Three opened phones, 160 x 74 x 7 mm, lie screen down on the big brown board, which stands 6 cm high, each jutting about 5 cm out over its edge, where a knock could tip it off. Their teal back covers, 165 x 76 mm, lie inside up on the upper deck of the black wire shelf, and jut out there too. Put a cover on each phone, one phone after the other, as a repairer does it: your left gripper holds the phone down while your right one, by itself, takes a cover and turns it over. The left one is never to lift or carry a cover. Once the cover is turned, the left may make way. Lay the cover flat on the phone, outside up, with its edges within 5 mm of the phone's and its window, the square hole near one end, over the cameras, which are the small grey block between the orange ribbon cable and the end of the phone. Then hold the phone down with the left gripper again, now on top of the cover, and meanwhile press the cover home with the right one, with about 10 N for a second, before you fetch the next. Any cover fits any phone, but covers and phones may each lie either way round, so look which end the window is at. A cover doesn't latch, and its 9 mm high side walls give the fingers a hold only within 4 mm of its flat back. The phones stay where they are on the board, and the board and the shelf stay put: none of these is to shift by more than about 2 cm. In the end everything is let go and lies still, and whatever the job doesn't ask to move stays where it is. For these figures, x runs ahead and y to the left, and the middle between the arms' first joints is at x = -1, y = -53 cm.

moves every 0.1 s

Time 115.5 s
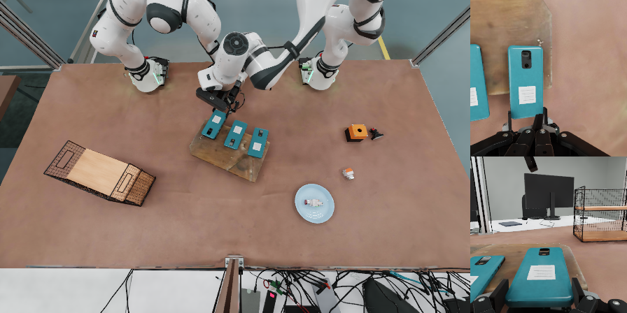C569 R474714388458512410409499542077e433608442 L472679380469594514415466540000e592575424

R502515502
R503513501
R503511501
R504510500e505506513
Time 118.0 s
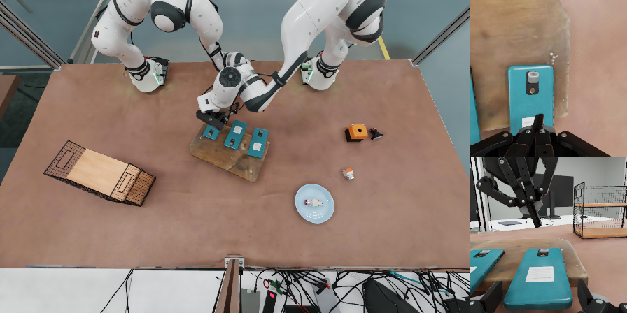C569 R474717388458511410409500542089e435611446 L468704372470594513414467540000e582588413

R502482501 L485539489
R502479501 L490526492
R501478500 L493513494
R499477499 L495506495
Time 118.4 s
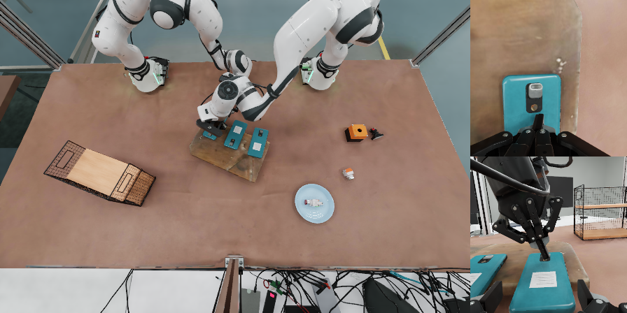C569 R476714389458511410409503542089e434609448 L466715371470594514414467539000e578595409

R496480497503499501500 L496503495
R494482496504498501500e487475507 L496503495
R491486492509498499500e482467502 L496503496
R489490488513498497500 L496504496
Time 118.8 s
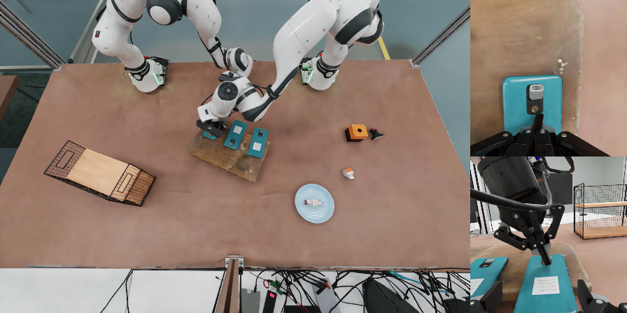C569 R476712388458515410410503543089e432605448 L466715371470594514414467539000e578596409

R486491484518498495500 L496505496
R483492481522498494500 L496505496
R481493480523499493500 L496505496
R479493480523499493500 L496504496
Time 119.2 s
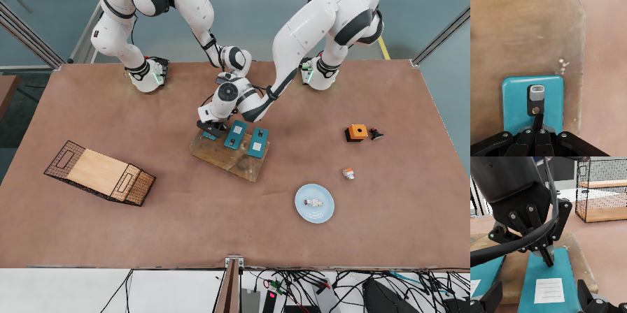C569 R475713382460535415410503543089e425595444 L465717371470594514414467539000e578596409

R481493486519499494500 L496504496
R484494492515498496500 L496504496
R488494499509497499500e479478499 L496504496
R491495504506497501500e486485503 L496504496
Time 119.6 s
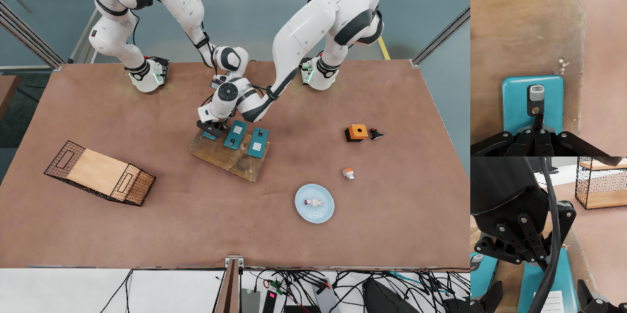C569 R472713378462548421410503545089e418588439 L465717371470594514414467539000e578596409

R493496505504497502500 L497504496
R494495504503497502500 L497504496
R495494503502497502500 L498504497
R495493502502497502500 L499504498
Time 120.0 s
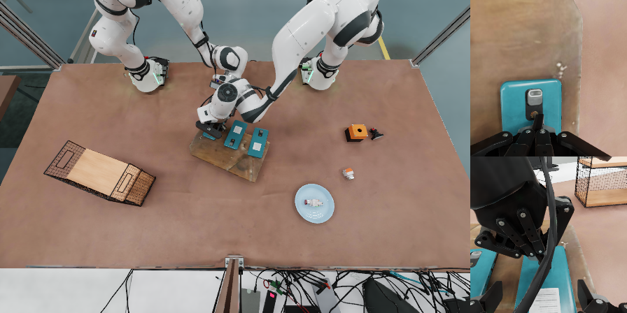C569 R471713379462549421410501544089e418587440 L464717370469594513415466540000e577597408

R495493502502498502500 L500504500
R496494501 L501504500
R498496500 L501504500
L501504500
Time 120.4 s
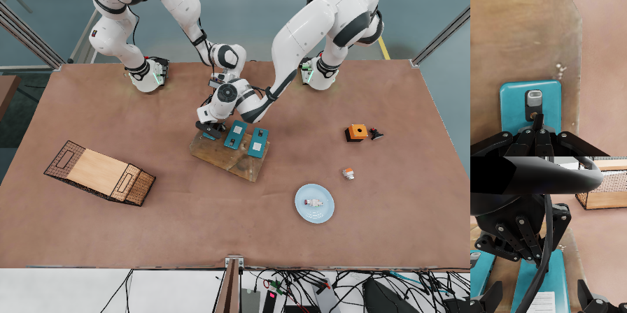C569 R470711379463550422409500542089e416585440 L464717369469594513415466540000e577597408

L502504500
R501502500 L502504501
R501502500 L502504501
R501502500 L502504501
R501502500 L502504501
R501502500 L502504501
R501502500 L502504501
R501502500 L502504501
R501502500 L502504501
R501502500 L502504501
R501502500 L502504501
R501502500 L502504501
R501502500 L502504501
R501502499 L502504501
R501502499 L502504501
R501501499 L502504501
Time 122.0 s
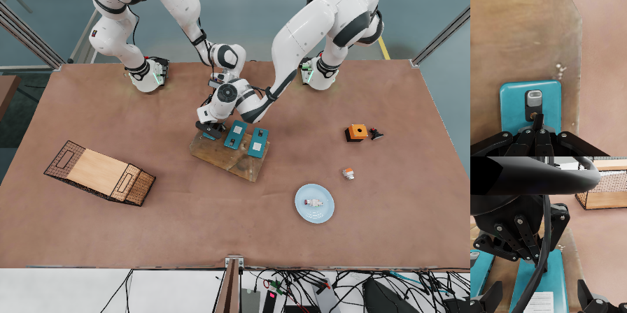C569 R470711379463550422409499542089e416585441 L464717369469594513415466540000e577597408

R502503499499500499460 L502504501
R503506499499500499460 L502504501
R503508499499500499460 L502504501
R503510499499500499460 L502504501
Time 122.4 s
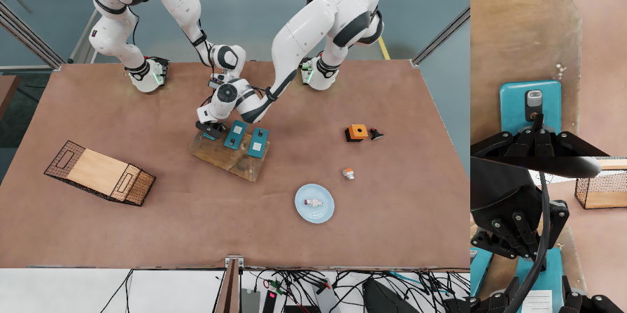C569 R469713379463550422409498542051e417586440 L464717369469594513415466540000e577597408

R504509499499500499460 L502504501
R504507498499500498460 L502504501
R504505498498500498465 L502504501
R504504498498500498481 L502504501
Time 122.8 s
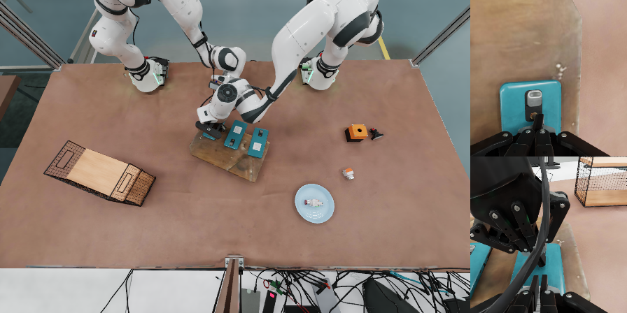C569 R469715380462550422409497542004e418587440 L464717369469594513415466540000e577597408

R504505497498500498492 L502504501
R505506497498500498500 L502504501
R505508497498500497500e506505506 L502504501
R504510497498500497500e508506506 L502504501
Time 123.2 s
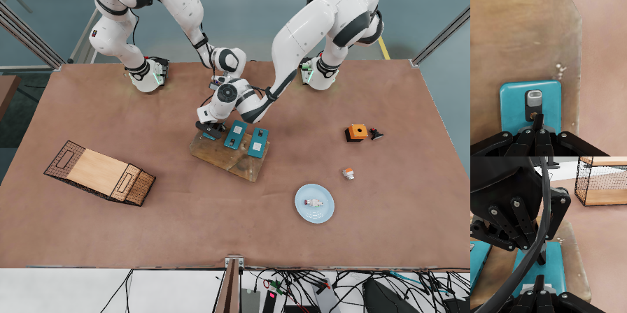C569 R469716379462549422409498542000e419588440 L464717369469594513415466540000e577597408

R504514498 L502504501
R503517500 L502504501
R503521500 L502504501
R503524500 L502504501
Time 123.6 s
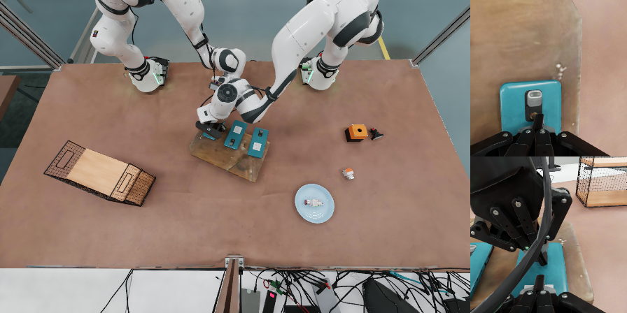C569 R470716379463548421409499542000e419588442 L464717369469594513415466540000e577597408

R503524500 L502504501
R503523500 L502504501
R503523500 L502504501
R503523500 L502504501
R503522500 L502504501
R503522500 L502504501
R503521500 L502504501
R503521500 L502504501
R503521500 L502504501
R503521500 L502504501
R503520500 L502504501
R503520500 L502504501
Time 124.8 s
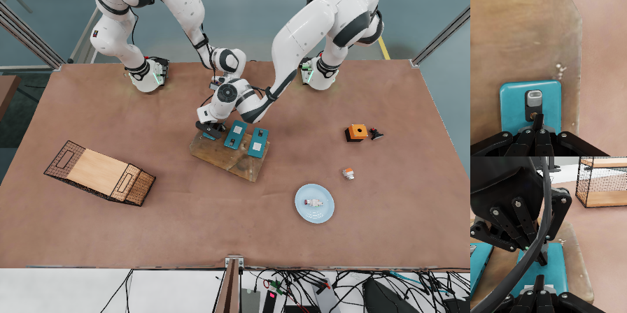C569 R470716379462548421409499542000e420588442 L464717369469594513415466540000e577597408

R503520500 L502504501
R503520500 L502504501
R503519500 L502504501
R502519500 L502504501
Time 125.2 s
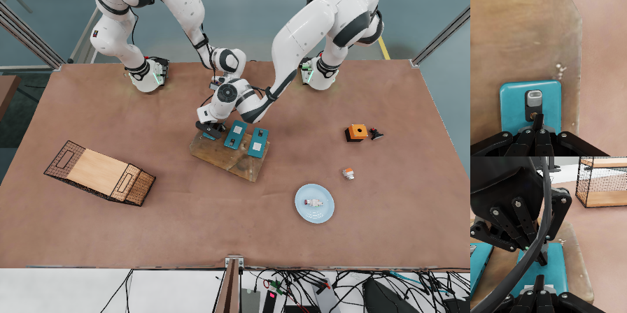C569 R470716379462548421409499542000e420588442 L464717369469594513415466540000e577597408

R503519500 L502504501
R502519500 L502504501
R503519500 L502504501
R502519500 L502504501
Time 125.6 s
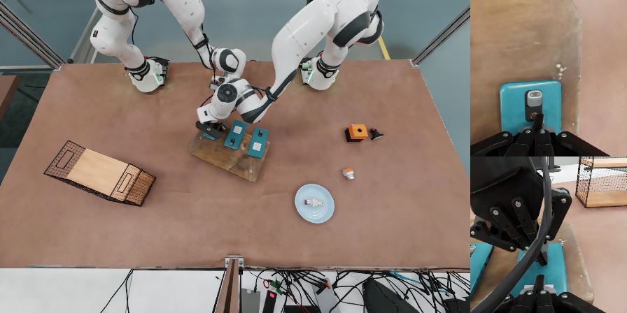C569 R470716379462548421409499542000e420588442 L464717369469594513415466540000e577597408

R502518500 L502504501
R502515500502500498540 L502504501
R502512500502500498540 L502504501
R503504501502500498540 L502504501
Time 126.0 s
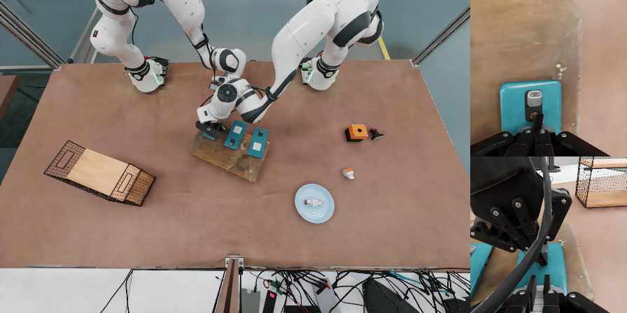C569 R470716379462548421409499542020e420588442 L464717369469594513415466540000e577597408

R504498503502500498540 L502503501
R506486508502500498540 L502500500
R508474513501500498540 L503496500
R511461521501499499536 L506486497
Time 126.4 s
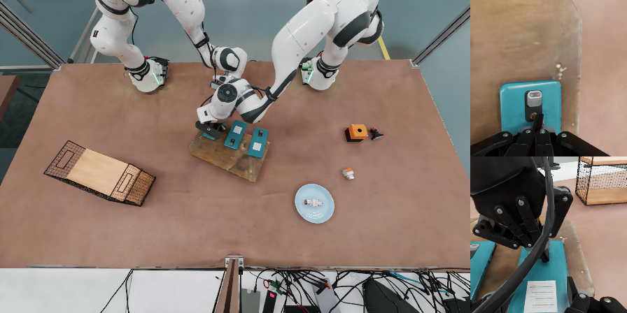C569 R472715381463549421410500543073e419588443 L464717369469594513415466540000e577597408

R511450527500499500522 L510476494
R512446532500499500509 L519462491
R512447534 L528449490501500497500
R510454531 L541439493500499496500
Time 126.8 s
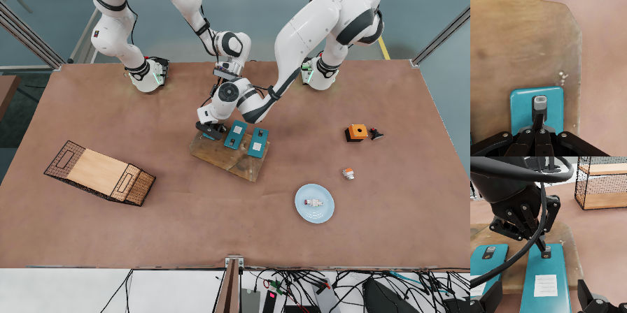C569 R477703390464550421409501542089e415583447 L466711364469594512415467540000e580594409

R508461526 L551433497500499495500
R505470518 L562435505500498493500
R502476512 L571439512500498492500
R499482506 L574446517500497491500
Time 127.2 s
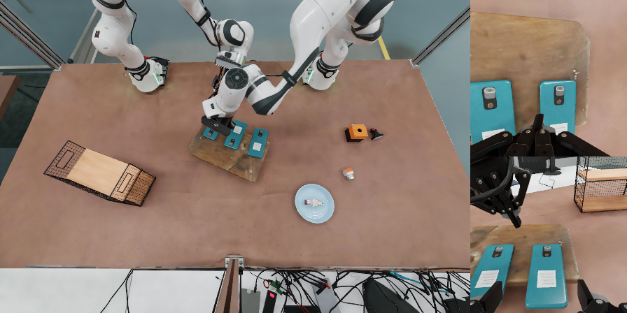C569 R479697397464550421409501542089e413581450 L479694360475596508412474540000e588584415

R497485502 L575451520499497491500
R497487500 L568458521500496493500
R496487500 L561464521500496494500
R497489500 L549472520501496495500
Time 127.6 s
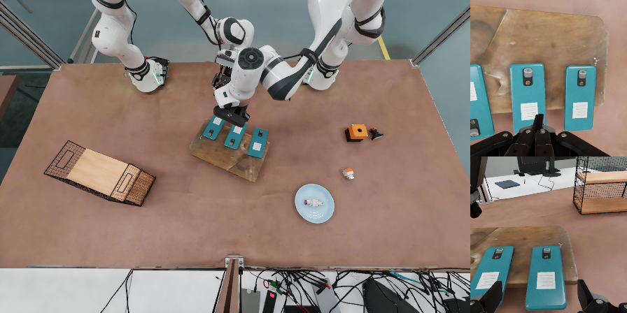C569 R479695397464549421409500542089e413581450 L495683361482598505410481540000e596574424

R498492501e495496505 L540478519502497496500
R498496500e497497505 L528485517503497498500
R497500500 L520490515503498499500
R497502499 L516493514503498499500
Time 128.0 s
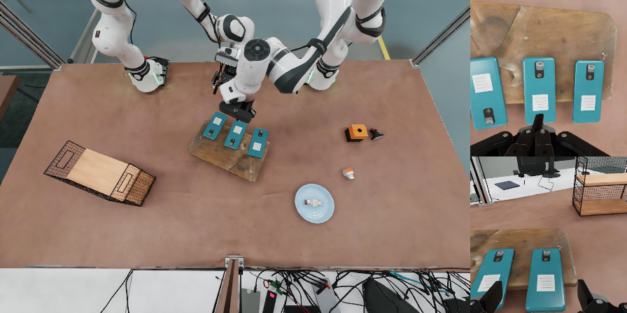C569 R479692397463550421409500542089e412580451 L500680362484599504409484539000e599571428

R498503500 L514494514503498500500
R499503500 L513494514503498500500
R500502500 L513493513503498500500
R501502500 L512492511
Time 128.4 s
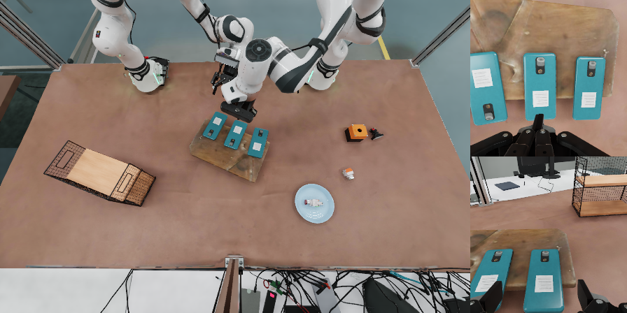C569 R478693397463549421409500542089e412580451 L501680364484599505409483537000e600570429

L509493508
L505495505
L501498503
L499501501
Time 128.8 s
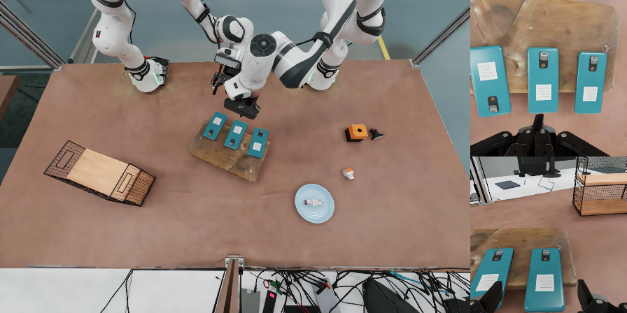C569 R479693397464550421409500542089e412580451 L504678366484599506409483537000e602568432

L497502500
L497502499
L497502498
L497502498
L497502498
L497502498
L496502498
L496502498
L496501498
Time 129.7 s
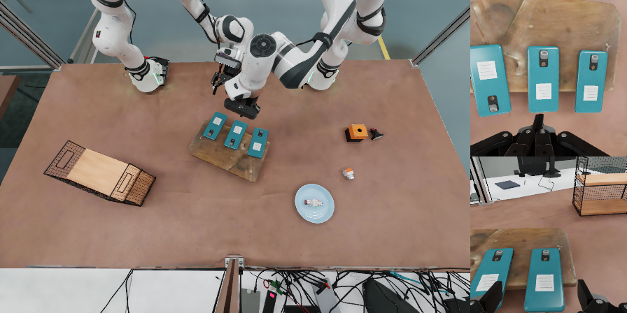C569 R479693397464550421409500542089e411579451 L504679366485599506409483537000e601569432

L496500498
L497499498
L497499498
L498499499
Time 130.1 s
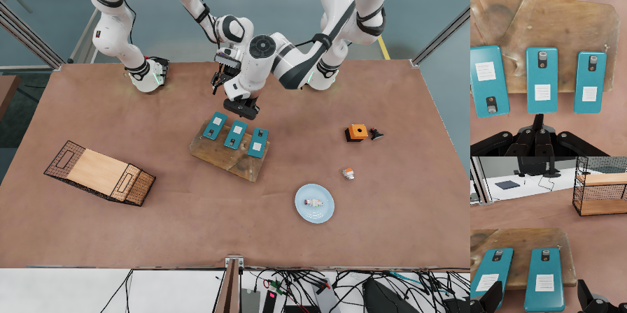C569 R479693397464550421409500542089e411579451 L503679366484599506409483537000e601569431

hold
hold
hold
hold
L501500500500500500540
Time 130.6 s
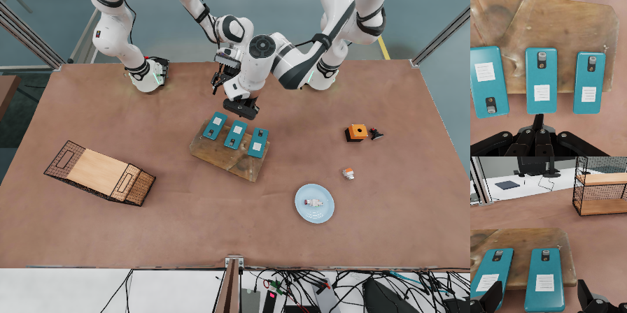C569 R479693397464550421409500542089e411579451 L503679366484599506409483537001e601569431

L501500500500500500540
L501500500500500500540
L501500500500500500540
L501500500500500500540
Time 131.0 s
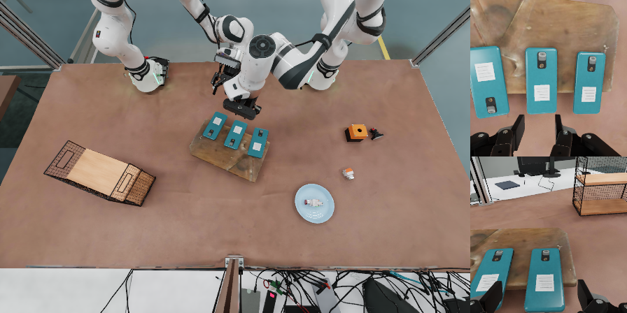C569 R479693397464550421409500542089e411579451 L503679366484599506409483537047e601569431

L501500500500500500540
L501500500500500500536
L501500500500500500523
L501500500500500500510
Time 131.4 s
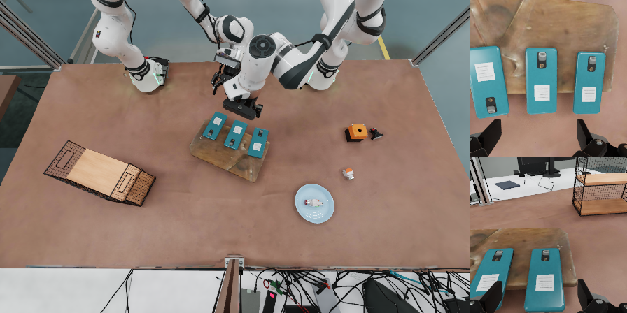C569 R479693397464550421409500542089e411579451 L503679366484599506409483537089e601569431

hold
hold
hold
hold
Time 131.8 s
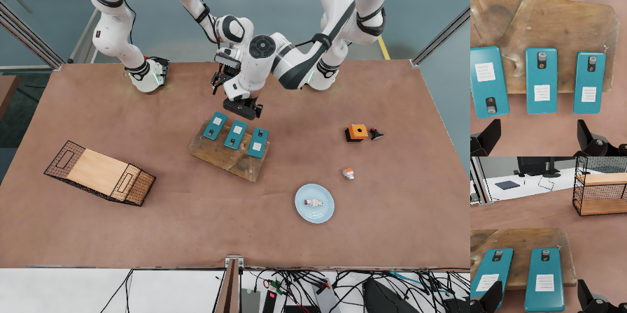C569 R479693397464550421409500542089e411579451 L503679366484599506409483537089e601569431

hold
hold
hold
hold
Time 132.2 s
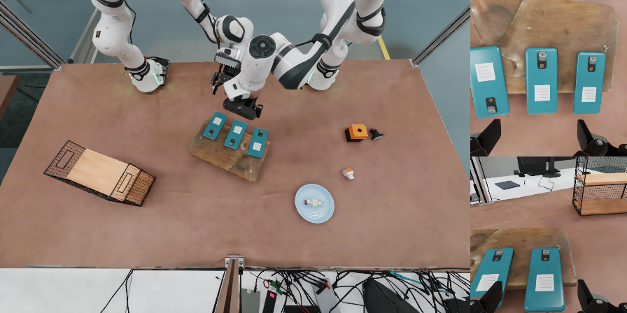C569 R479693397464550421409500542089e411579451 L503679366484599506409483537089e601569431

hold
hold
hold
hold
